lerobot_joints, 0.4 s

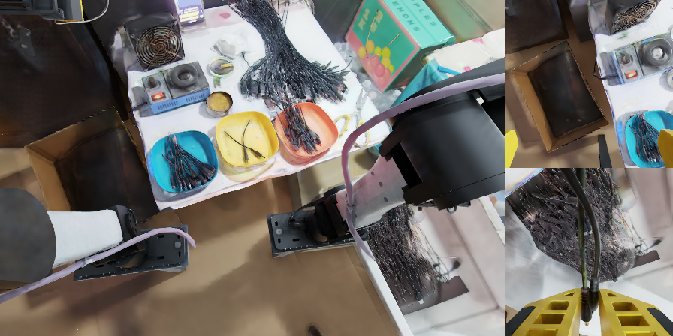R joints -81 84 36 -27 4 -65, 33 -451 14, -2 -26 -96, -28 -92 26, 11. L joints 13 76 97 -83 5 13, 272 236 316, 48 2 -88, -1 -100 -3, 94. Camera -79 9 567, 38 -13 -92, -14 -99 8
{"right_j1.pos": -80.8, "right_j2.pos": 84.3, "right_j3.pos": 35.7, "right_j4.pos": -26.9, "right_j5.pos": 4.0, "right_j6.pos": -64.8, "right_grip.pos": 11, "left_j1.pos": 12.7, "left_j2.pos": 75.9, "left_j3.pos": 97.2, "left_j4.pos": -83.2, "left_j5.pos": 5.3, "left_j6.pos": 12.6, "left_grip.pos": 100}

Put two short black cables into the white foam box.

{"right_j1.pos": -89.5, "right_j2.pos": 98.2, "right_j3.pos": 34.4, "right_j4.pos": -12.0, "right_j5.pos": 1.0, "right_j6.pos": -74.4, "right_grip.pos": 0, "left_j1.pos": 12.7, "left_j2.pos": 75.9, "left_j3.pos": 97.2, "left_j4.pos": -83.2, "left_j5.pos": 5.3, "left_j6.pos": 12.6, "left_grip.pos": 100}
